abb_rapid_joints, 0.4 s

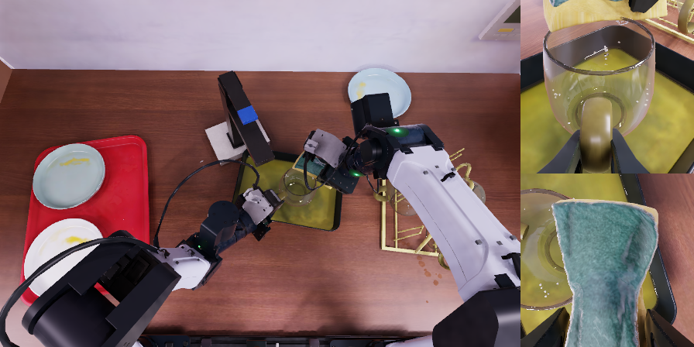R joints 7 104 81 -52 -15 -52, 383 -147 118, 19 29 -94, 88 -47 4, 45. L joints -36 112 30 60 16 6, 327 -37 64, 58 -74 -35, -79 -62 1, 17. Camera 149 -1 707, 36 1 -93, 2 -100 0
T_ROB_R: MoveAbsJ [7.1,104.2,80.7,-52.5,-15.1,-52.1], vmax, fine, tool0;
T_ROB_R: g_MoveTo 44.8;
T_ROB_L: MoveAbsJ [-35.6,111.7,30.3,59.8,15.8,6.2], vmax, fine, tool0;
T_ROB_L: g_MoveTo 17.0;

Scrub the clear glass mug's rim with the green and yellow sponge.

T_ROB_R: MoveAbsJ [17.3,95.4,70.0,-49.8,-13.5,-42.6], vmax, fine, tool0;
T_ROB_R: g_MoveTo 0.0;
T_ROB_L: MoveAbsJ [-35.6,111.8,30.3,59.8,15.9,7.1], vmax, fine, tool0;
T_ROB_L: g_MoveTo 0.0;
